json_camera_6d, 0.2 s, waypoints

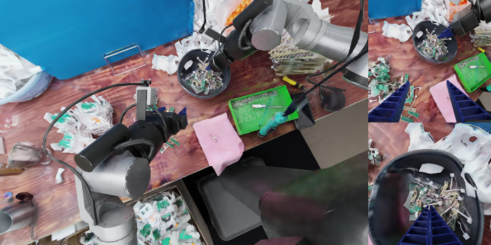R 92 -214 687, -49 9 87, 49 -79 37, 3. L -31 -42 536, 35 -52 78, 93 7 -37, 69. Camera 713, 0 -20 -98
{"right": {"position": [0.092, -0.214, 0.687], "rotation": [-0.717, -0.607, -0.341, 0.494, -0.789, 0.367], "gripper": 0.003}, "left": {"position": [-0.031, -0.042, 0.536], "rotation": [-0.140, -0.850, -0.509, 0.927, 0.068, -0.369], "gripper": 0.069}}

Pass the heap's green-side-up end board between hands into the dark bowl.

{"right": {"position": [0.093, -0.212, 0.700], "rotation": [-0.719, -0.607, -0.337, 0.496, -0.789, 0.362], "gripper": 0.031}, "left": {"position": [-0.032, -0.042, 0.535], "rotation": [-0.142, -0.848, -0.511, 0.927, 0.067, -0.368], "gripper": 0.070}}
